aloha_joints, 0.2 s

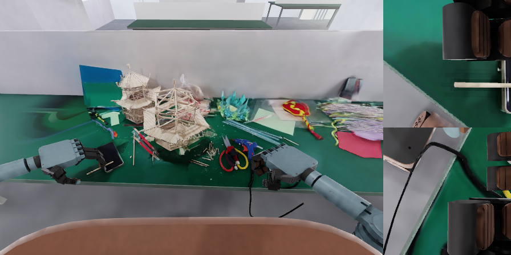R joints 140 -32 -15 138 -42 -63 -85, 323 -251 95, -19 3 -98, -98 -1 19, 24, tips -73 -78 104, -73 -110 110, -51 -122 109, -14 -81 62, 5 -92 53. L joints -82 -55 -126 91 -110 -83 -102, 373 407 47, -14 7 -99, 86 -48 -15, 77, tips -75 67 112, -90 156 115, -67 169 112, -12 82 61, 8 91 52. Torso joints 20. Base. Camera 57 -2 596, 72 -1 -70, -1 -100 0
[-1.423, -0.967, -2.203, 1.593, -1.911, -1.453, -1.782, 0.53, -0.075, 0.067, 0.112, -0.090, 0.156, 0.115, -0.067, 0.169, 0.112, -0.012, 0.082, 0.061, 0.008, 0.091, 0.052, 2.451, -0.560, -0.258, 2.411, -0.737, -1.093, -1.478, 0.17, -0.073, -0.078, 0.104, -0.073, -0.110, 0.110, -0.051, -0.122, 0.109, -0.014, -0.081, 0.062, 0.005, -0.092, 0.053, 0.020, 0.000, 0.000, 0.000]

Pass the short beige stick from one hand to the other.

[-1.437, -0.944, -2.226, 1.635, -1.919, -1.455, -1.842, 0.55, -0.075, 0.068, 0.112, -0.090, 0.155, 0.115, -0.067, 0.169, 0.112, -0.012, 0.082, 0.061, 0.008, 0.091, 0.053, 2.451, -0.560, -0.258, 2.411, -0.737, -1.093, -1.478, 0.16, -0.073, -0.077, 0.105, -0.073, -0.110, 0.110, -0.051, -0.122, 0.109, -0.014, -0.082, 0.062, 0.005, -0.092, 0.053, 0.020, 0.000, 0.000, 0.000]
